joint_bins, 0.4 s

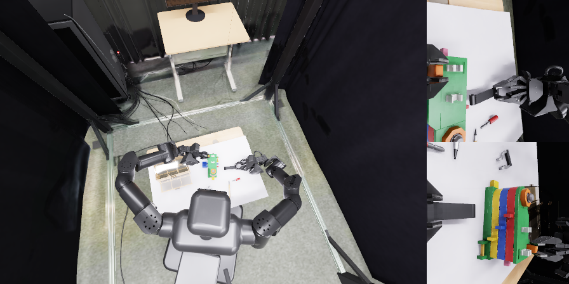R joints -59 -49 109 -65 -55 -36 60, 395 -175 57, -17 87 -47, 98 19 -1, 23. L joints -81 51 -115 -100 62 0 -28, 436 49 129, 8 -84 -54, -100 -9 0, 16. Camera 66 -6 1294, 38 2 -92, 8 -100 2

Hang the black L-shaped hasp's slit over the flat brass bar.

91 123 126 83 128 190 109 0 128 128 128 128 128 128 128 0
